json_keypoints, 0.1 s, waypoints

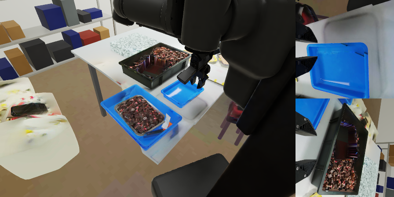R 437 -184 213, 54 64 -54, 77 -64 -1, 50. L 256 -5 137, 28 -25 -93, 90 40 17, 30. Camera -314 452 657, 70 -23 -67, -32 -95 0
{"right": {"points": [372.8, -261.3, 278.4, 410.6, -161.7, 213.2, 463.9, -206.4, 212.8]}, "left": {"points": [222.2, 24.6, 248.1, 278.8, 5.1, 141.1, 233.3, -14.9, 132.6]}}

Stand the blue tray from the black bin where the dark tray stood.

{"right": {"points": [372.8, -261.0, 278.3, 410.5, -161.4, 213.0, 463.9, -206.1, 212.8]}, "left": {"points": [221.9, 25.3, 251.2, 279.9, 6.6, 144.7, 233.4, -14.6, 135.7]}}
